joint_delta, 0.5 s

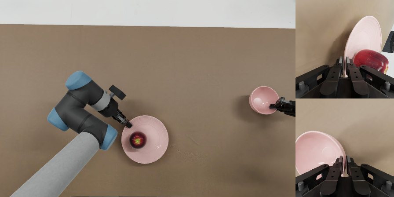R joints -217 -72 114 -130 -73 -8, 535 -548 79, 15 26 -96, -47 -83 -30, 7. L joints -212 -56 105 -129 -135 13, 462 75 52, -47 -54 -70, -46 -53 72, 6. Camera 431 1 869, 17 -1 -99, 1 -100 1

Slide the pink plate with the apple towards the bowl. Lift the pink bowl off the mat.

R500500500500500500493 L499503501501500499495
